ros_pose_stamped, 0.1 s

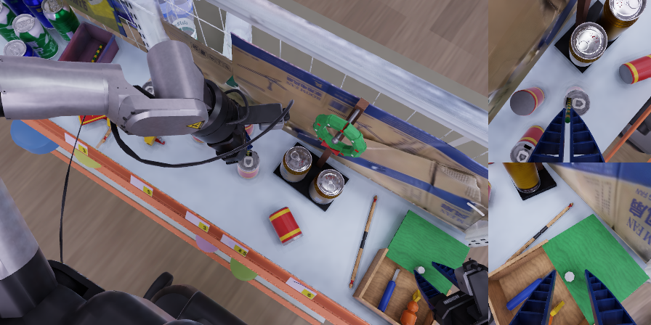R 395 -325 75, 38 52 -76, 81 -59 0, 40. L 421 133 141, 23 -29 -93, -78 -63 0, 6. Camera 201 4 843, 25 15 -96, 52 -85 0
right_pose: {position: {x: 0.3951, y: -0.3249, z: 0.0750}, orientation: {x: -0.837, y: -0.426, z: -0.306, w: 0.156}}
right_gripper: {position: 0.0397}
left_pose: {position: {x: 0.4213, y: 0.1326, z: 0.1405}, orientation: {x: 0.887, y: -0.422, z: 0.169, w: 0.083}}
left_gripper: {position: 0.0056}

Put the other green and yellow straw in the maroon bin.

right_gripper: {position: 0.0401}
left_pose: {position: {x: 0.4223, y: 0.1317, z: 0.1557}, orientation: {x: 0.886, y: -0.422, z: 0.172, w: 0.083}}
left_gripper: {position: 0.0007}
